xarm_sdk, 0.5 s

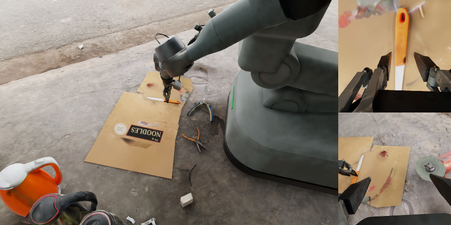R 322 -360 219, 71 18 -68, 17 -98 -8, 101. L 378 -103 26, -1 -8 -100, -6 100 -8, 41. Camera 149 762 869, 17 -66 -73, -97 -24 -1
right.set_servo_cartesian([321.8, -359.9, 218.9, -173.0, -47.1, 4.9])
right.set_gripper_position(850)
left.set_servo_cartesian([377.7, -103.2, 26.4, -175.6, -0.7, -176.7])
left.set_gripper_position(341)

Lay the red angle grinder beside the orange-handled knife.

right.set_servo_cartesian([341.4, -382.4, 210.9, -169.1, -41.9, -3.2])
left.set_servo_cartesian([380.7, -88.6, 97.3, -175.3, -0.3, -176.9])
left.set_gripper_position(350)
